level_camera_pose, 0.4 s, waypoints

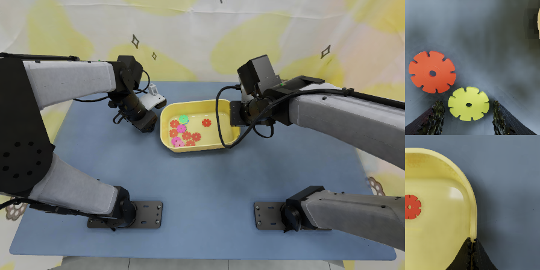R 102 474 290, -19 90 39, 98 16 10, 3. L -200 523 291, 4 100 5, 79 0 -62, 43. Camera 538, -1 90 44, 100 2 0
R526618323481590539598516510003 L450631323504600505579500438043

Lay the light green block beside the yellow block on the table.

R526618323481590539598516510000 L448626324501600507579504438041
